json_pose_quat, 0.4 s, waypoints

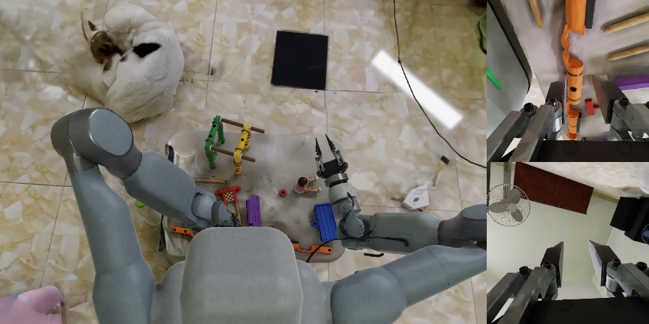R 483 -252 185, 97 22 -4, -22 93 -30, 30. L 217 1 42, -5 -33 -94, 99 -14 0, 29. Camera -4 -2 1285, 35 -1 -94, -1 -100 0
{"right": {"position": [0.483, -0.252, 0.185], "rotation": [0.693, -0.189, 0.695, -0.029], "gripper": 0.030}, "left": {"position": [0.217, 0.001, 0.042], "rotation": [0.112, 0.744, 0.647, -0.128], "gripper": 0.029}}

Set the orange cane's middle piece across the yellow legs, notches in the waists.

{"right": {"position": [0.483, -0.252, 0.184], "rotation": [0.692, -0.189, 0.696, -0.029]}, "left": {"position": [0.215, -0.002, 0.044], "rotation": [0.123, 0.745, 0.644, -0.121]}}
